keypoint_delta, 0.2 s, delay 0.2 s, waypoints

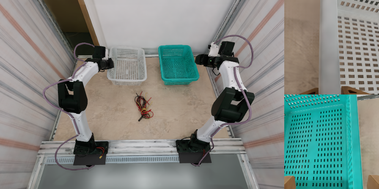R 377 625 607, -20 66 72, 97 25 3, 54. L -233 707 652, 11 74 66, 98 -20 6, 12. Camera 851, 0 87 49, 100 1 0

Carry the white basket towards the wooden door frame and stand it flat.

R500501500495498500504500501 L455486501501486511526484515
